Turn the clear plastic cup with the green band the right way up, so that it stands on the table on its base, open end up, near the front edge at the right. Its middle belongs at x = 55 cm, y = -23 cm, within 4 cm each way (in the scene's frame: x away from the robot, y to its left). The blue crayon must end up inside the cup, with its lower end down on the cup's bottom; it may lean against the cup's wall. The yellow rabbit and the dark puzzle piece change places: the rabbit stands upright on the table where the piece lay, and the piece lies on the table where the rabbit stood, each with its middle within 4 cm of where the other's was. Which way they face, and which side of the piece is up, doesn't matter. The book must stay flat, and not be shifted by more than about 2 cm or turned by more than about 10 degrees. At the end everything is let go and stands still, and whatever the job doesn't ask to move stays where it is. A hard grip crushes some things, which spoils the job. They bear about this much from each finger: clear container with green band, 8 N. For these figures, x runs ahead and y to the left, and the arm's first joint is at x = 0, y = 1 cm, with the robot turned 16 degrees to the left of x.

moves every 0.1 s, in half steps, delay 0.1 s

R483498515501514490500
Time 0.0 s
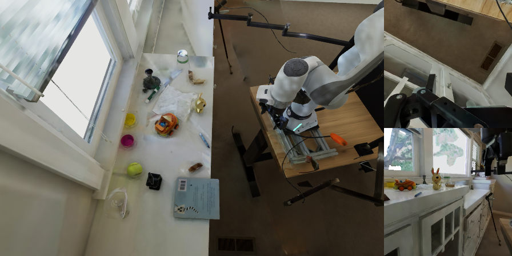C563 R586708366509600500547496412088e686617418

R466496533502528480500
R449494546504540470500
R438490555503546464500
R430488558505548461500
R430488558505550461500
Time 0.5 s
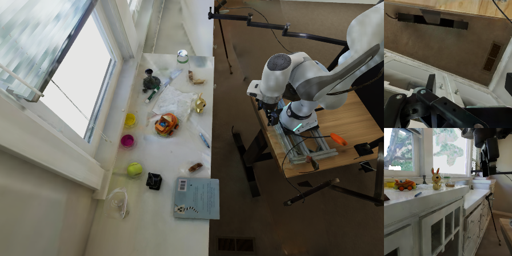C563 R580709373521598496527491404088e677613413

R430488558503552464500
R432488558503554466500
R432488558502554470500
R434488555500556472500
R434490553496558474500
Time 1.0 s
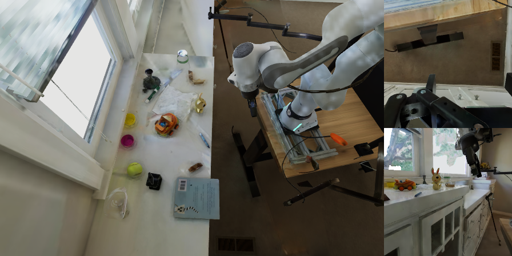C563 R569709385535593489494490401088e659606407

R436490555496558476500
R436490557492558479484
R436492559493558483484
R436492559491560485487
R439492561491560487500
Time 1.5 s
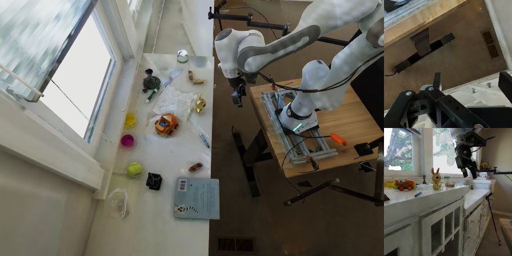C563 R558710396536589473459489409072e646605407

R441492561487560489500
R441492561485560491500
R439494561483558493500
R439496563484558495500
R437498563484558499500
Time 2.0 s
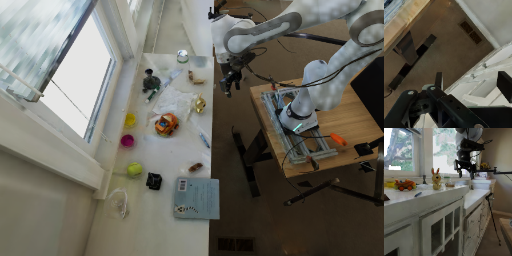C563 R549710408526584453430484431072e638606409

R437500565482558501500
R441498561482558501500
R444498557482558501500
R450496552482558501500
R453494546480558502500
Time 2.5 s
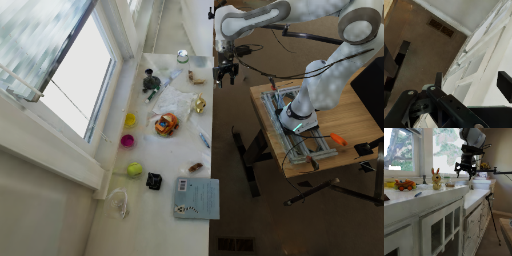C563 R541711419506578438411476461072e634606411

R457494544480558502500
R461496541480558504500
R464498547478558504500
R462498551476556504500
R460496557474556504500
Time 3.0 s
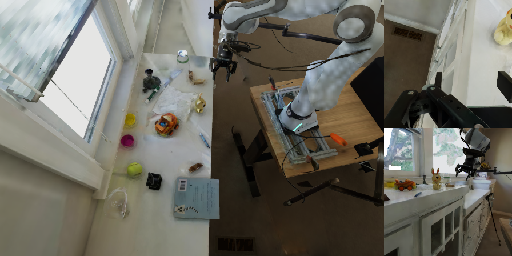C563 R533710427481570431404471496072e633607414

R459496561472556504500
R459494561472554504500
R459494561470554504500
R459492559470554502500
R459490559470554502500
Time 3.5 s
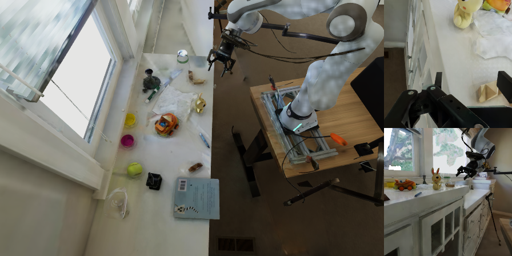C563 R526709438456556430410469532072e631607416

R461488559470554502500
R463484559470554502500
R465482559470552504500
R465480561468552505500
R467478561468554505500
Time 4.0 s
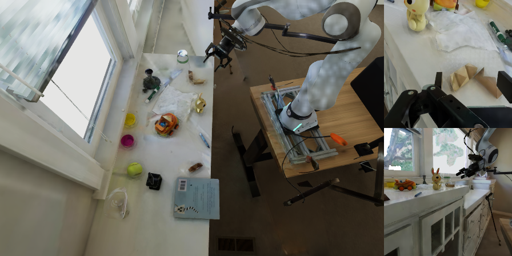C563 R519707448433542439427475563072e630608417

R467476561468554503500
R468474557468554503500
R468470555468552505500
R472468550472550504500
R475468542474546504500
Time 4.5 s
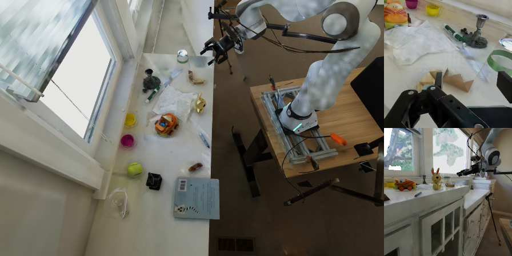C563 R512703460415530457452486587072e630608417

R480468530478538504500
R487472515484526501500
R491474511486522501500
R493476511486520501500
R493476511488522501500
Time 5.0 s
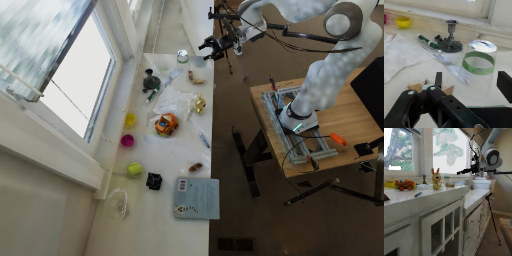C563 R508700465408525470467493594072e631608417

R493478509488520501500
R493476509488520501500
R495476508488520503500
R496480506490516503500
R500484500492512501500
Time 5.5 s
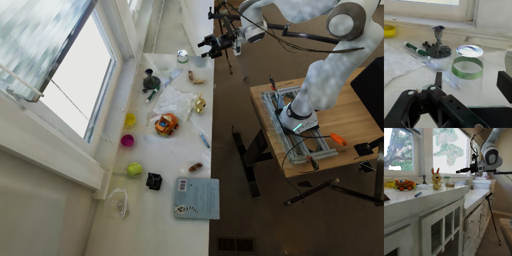C563 R506698468405523479477497597072e632607416

R502486498494508500500
R504488496494506500500
R504488496494504500500
R504488496494504500500
R504488496
